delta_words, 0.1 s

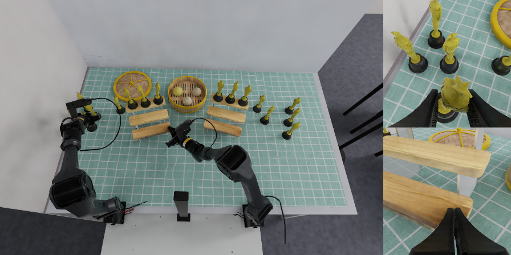R -90 953 478, -64 29 71, 75 1 67, 0. L -470 849 477, -25 73 63, 93 0 37, 28. Camera 1022, 2 89 46, 100 -2 0

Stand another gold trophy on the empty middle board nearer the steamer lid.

R right 7 down 26 near 7 tipnear 3 tipright 3 open 1 L right 43 up 18 near 1 cw 6 close 7
